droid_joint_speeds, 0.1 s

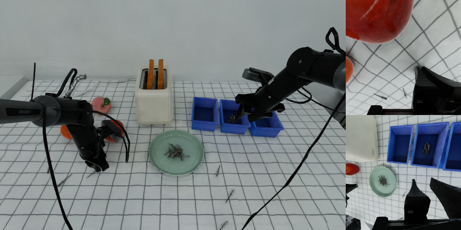R joints 5 108 -86 17 55 1, 432 -198 135, 28 26 -92, 3 -96 -26, 37. L joints -7 110 -65 -1 49 37, 335 252 13, -3 1 -100, -70 -71 1, 9. Camera 18 37 513, 74 -2 -67, -2 -100 2

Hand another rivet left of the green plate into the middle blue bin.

[0.00, -0.78, 1.13, 0.83, -0.08, -0.34, 0.62, 0.00, -0.02, 0.04, 0.00, -0.05, -0.03, 1.00]
